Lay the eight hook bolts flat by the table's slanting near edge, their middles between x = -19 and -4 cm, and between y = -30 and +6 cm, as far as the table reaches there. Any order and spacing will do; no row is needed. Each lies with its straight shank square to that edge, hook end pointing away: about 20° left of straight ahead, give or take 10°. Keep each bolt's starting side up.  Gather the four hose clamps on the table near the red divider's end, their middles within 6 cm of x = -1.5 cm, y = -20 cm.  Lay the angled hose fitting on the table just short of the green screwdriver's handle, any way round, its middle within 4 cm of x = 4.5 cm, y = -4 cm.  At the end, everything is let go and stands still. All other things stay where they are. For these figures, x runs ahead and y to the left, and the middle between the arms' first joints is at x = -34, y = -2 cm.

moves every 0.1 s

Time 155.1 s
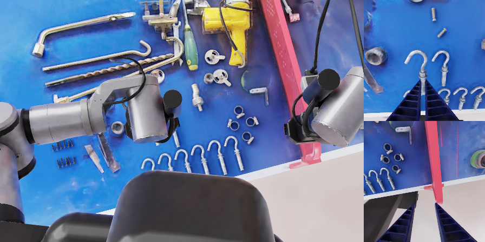C581 R568749278500600500600500509039e612663239 L484782284500600500597500522009e421699270

L505506490
L502507496499499500492
L501510499500498500492
L500512498
L500510497
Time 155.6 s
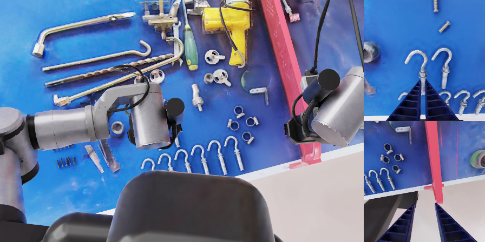C581 R568749278500600500600500509039e612663239 L485786282500600500597500525009e423702269

L500507498
L500506499
L500506499500499501492
L500507499
L500506499
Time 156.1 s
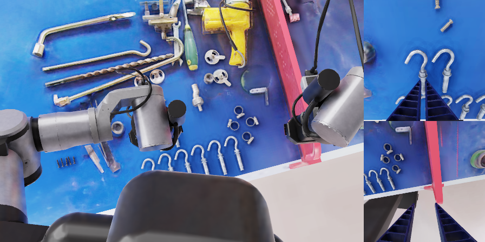C581 R568749278500600500600500509039e612663239 L485789281500600500597500526009e424703268

L499504499
hold
hold
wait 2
L500500500500500500514
L500500500500500500511
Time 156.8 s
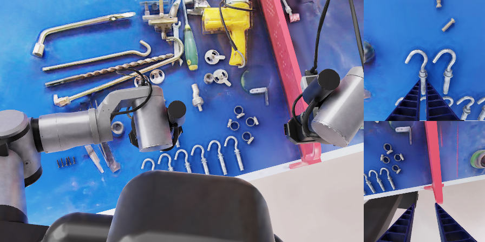C581 R568749278500600500600500509039e612663239 L485790281500600500597500526015e424703268

L500500500500500500508
L500499500
L500487500
L499474500500502500500
L498467503500504499540
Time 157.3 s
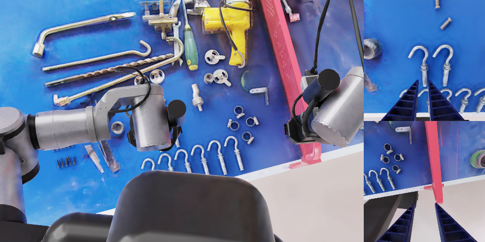C581 R568749278500600500600500509039e612663239 L484783281499600500597501524026e422701269

L495466503500506499540
L488467503501506500527
L484469503501506500507
L478475503500507499500
L474479503501507499500
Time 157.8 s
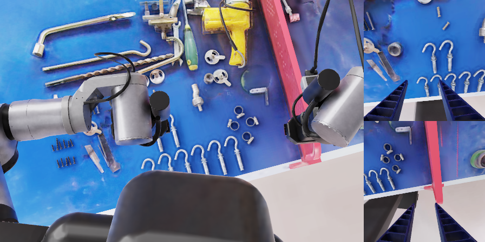C581 R568749278500600500600500509039e612663239 L476769282500600500599500512059e413693272

L470485503501506500500
L469489501500506500500e472479496
L467491502500506500500e471478494
L467492502500507500500
L470494501500505500500
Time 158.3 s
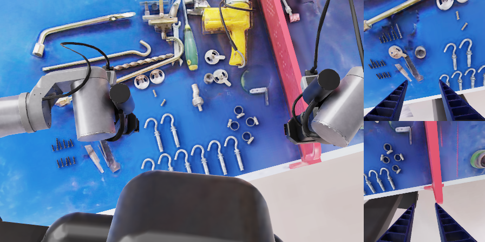C581 R568749278500600500600500509039e612663239 L459764283500600500600500501059e399684269

L475495501500504500500
L480495501500504500500
L489497501
L491498500500501500500
L491497500500502499500
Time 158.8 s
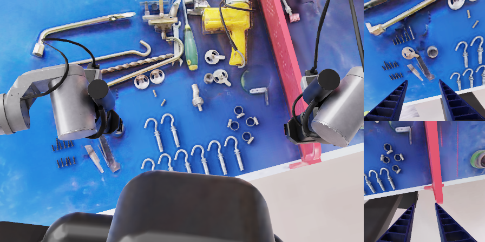C581 R568749278500600500600500509039e612663239 L451762284500600500600500495059e392679266

L490497501
L492498501500501500500
L493498500
L494498500500501500500
L495498500
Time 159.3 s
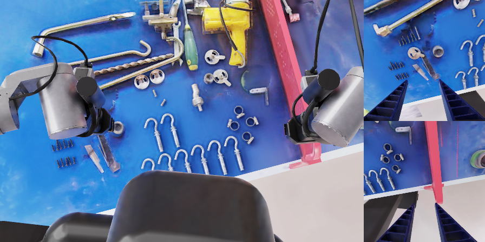C581 R568749278500600500600500509039e612663239 L447762284500600500600500493059e389676264

L495499500500501500500
L495499500
L497499500
hold
hold
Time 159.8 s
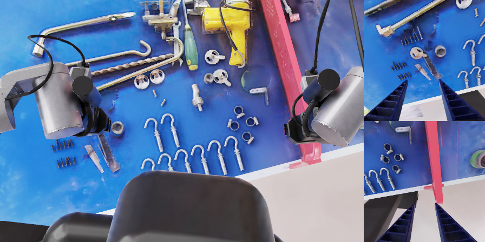C581 R568749278500600500600500509039e612663239 L446761284500600500600500492059e388675263

hold
hold
hold
hold
hold
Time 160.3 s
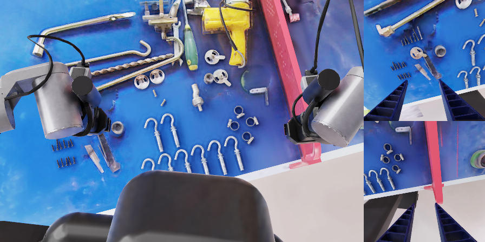C581 R568749278500600500600500509039e612663239 L446761284500600500600500492059e388675263

hold
hold
hold
hold
hold
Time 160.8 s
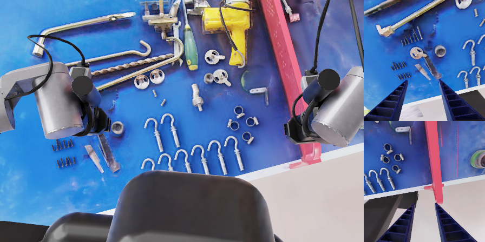C581 R568749278500600500600500509039e612663239 L446761284500600500600500492059e388675263

done
